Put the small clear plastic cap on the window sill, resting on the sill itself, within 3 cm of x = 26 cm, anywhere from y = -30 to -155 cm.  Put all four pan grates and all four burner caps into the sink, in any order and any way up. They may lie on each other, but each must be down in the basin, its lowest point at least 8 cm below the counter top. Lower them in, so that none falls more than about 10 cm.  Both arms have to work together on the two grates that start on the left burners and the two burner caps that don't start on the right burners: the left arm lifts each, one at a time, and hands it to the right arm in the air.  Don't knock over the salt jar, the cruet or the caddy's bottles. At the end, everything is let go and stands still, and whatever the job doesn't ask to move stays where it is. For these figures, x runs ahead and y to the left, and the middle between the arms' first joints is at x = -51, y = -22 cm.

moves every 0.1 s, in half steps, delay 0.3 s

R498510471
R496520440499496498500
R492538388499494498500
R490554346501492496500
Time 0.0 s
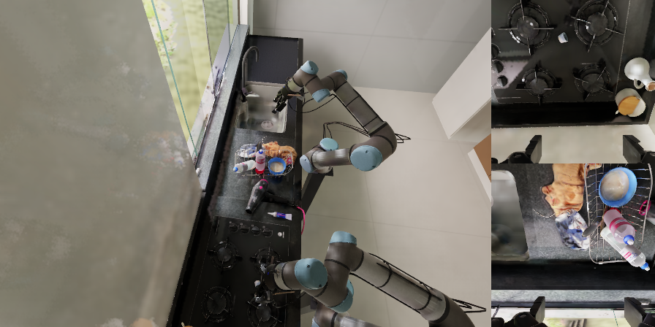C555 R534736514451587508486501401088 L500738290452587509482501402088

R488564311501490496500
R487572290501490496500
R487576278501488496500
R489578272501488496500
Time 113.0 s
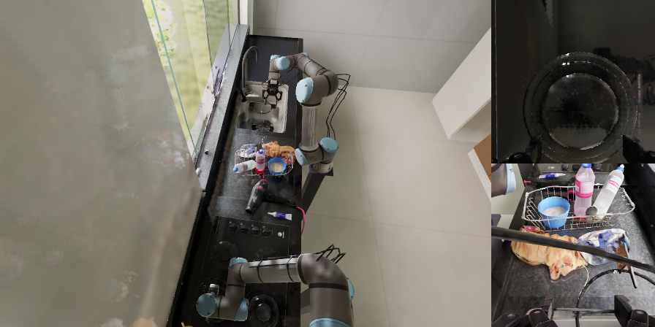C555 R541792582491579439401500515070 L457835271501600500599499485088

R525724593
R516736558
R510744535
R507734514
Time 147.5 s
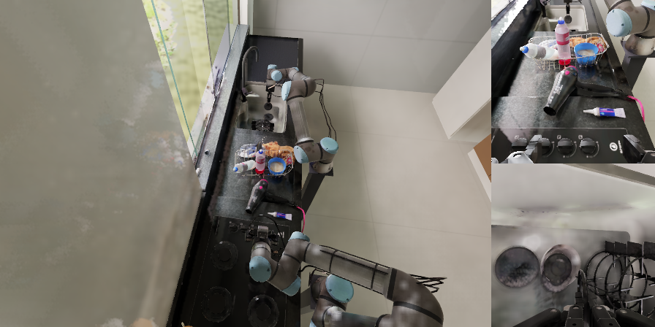C555 R546861657493591459487459410008 L514776350510571570599500486088

R510612516499500498527
R506570506499500498527
R506540504500500500527
R504520501500500500527
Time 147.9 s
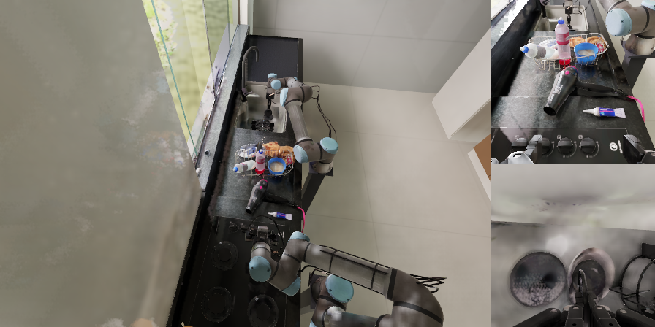C555 R548883663493591460487459410008 L514776350510571570599500486088

R503512501500500500520
R503508501500500500505
R502506499
hold
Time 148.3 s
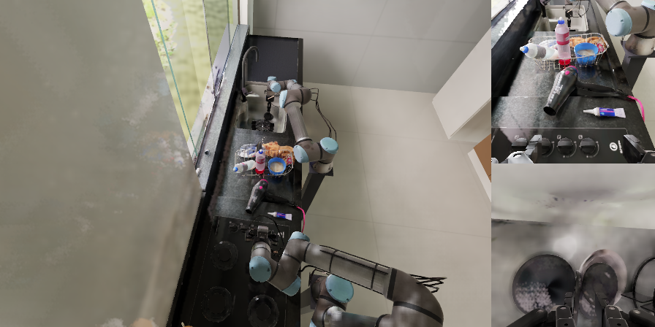C555 R548891664494591459486459410029 L514776350510571570599500486088

hold
hold
hold
hold
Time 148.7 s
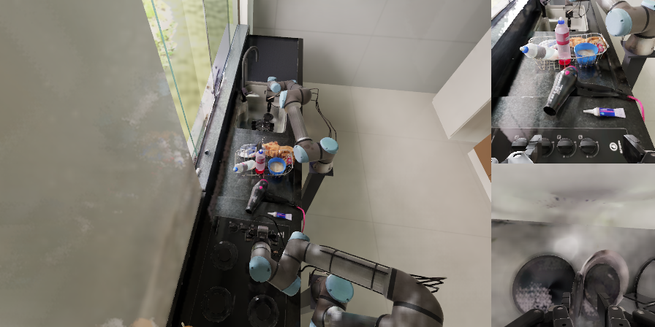C555 R549892664494591459486459410034 L514776350510571570599500486088

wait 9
R501472508
R501446515
R500400511504500499500
R498362507508500499500
R488340472516500497514
R480332437524500496514
R468332403532500495526
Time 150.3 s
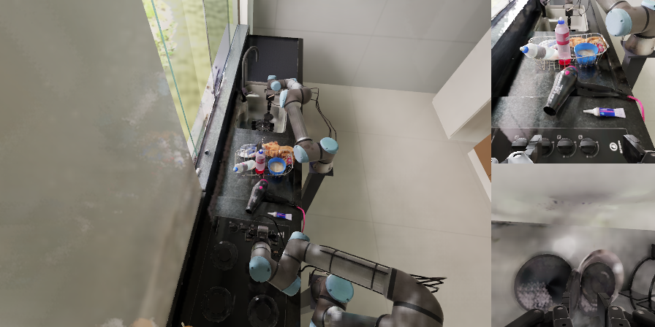C555 R549886665494591460486459410034 L514776350510571570599500486088

R464336379538500495526
R461338365540500494529
R461340359542500493523
R461344359540500494527
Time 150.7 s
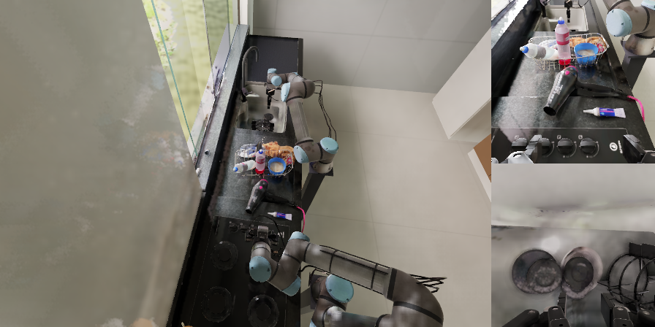C555 R547866660495595468486468406045 L514776350510571570599500486088

R461348361540500494522
R465370379537500495520
R470388396530500496516
R478424427522500496510
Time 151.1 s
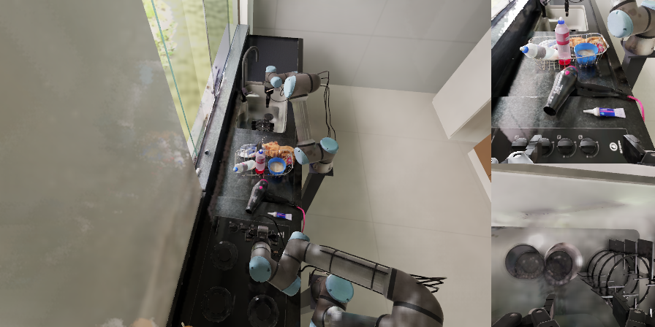C555 R542849646497598482485482403067 L514776350510571570599500486088

R488452453514500497505
R493476475508500499500
R497490486
R498496494
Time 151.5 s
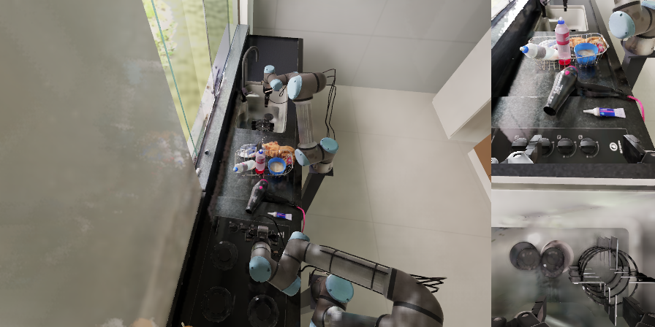C555 R538832631500600498485498401086 L514776350510571570599500486088

hold
hold
hold
hold
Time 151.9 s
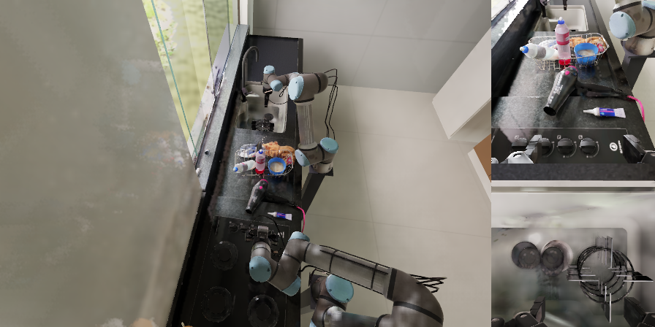C555 R538830629500600500485500401087 L514776350510571570599500486088

hold
hold
hold
hold
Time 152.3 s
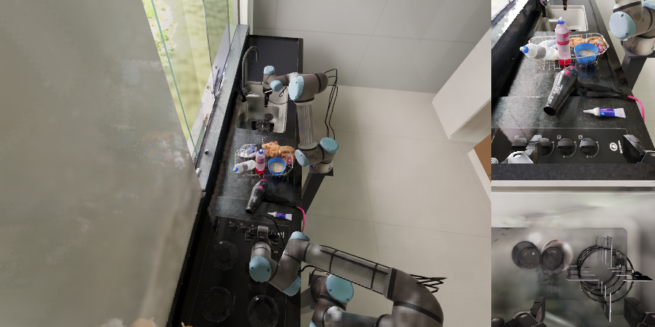C555 R538830629500600501485501401087 L514776350510571570599500486088

hold
hold
hold
hold
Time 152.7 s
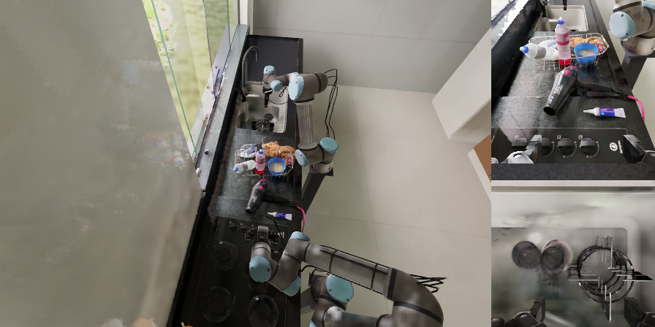C555 R537830629500600501485501401087 L514776350510571570599500486088

hold
hold
hold
hold
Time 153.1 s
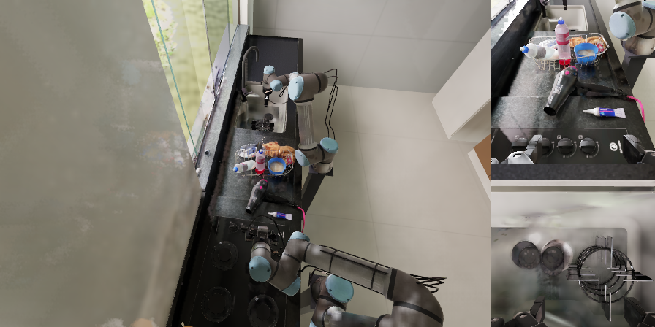C555 R537830629500600500485500401087 L514776350510571570599500486088

done
